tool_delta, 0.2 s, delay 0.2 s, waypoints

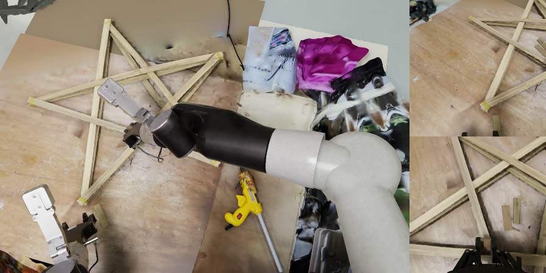R -182 911 372, -49 79 37, 61 0 79, 15. L -287 887 136, -27 79 56, 90 -1 44, 40. Camera 987, 0 93 36, 100 0 0

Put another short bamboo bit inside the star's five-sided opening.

R517561533499501501485 L500500500500500500500
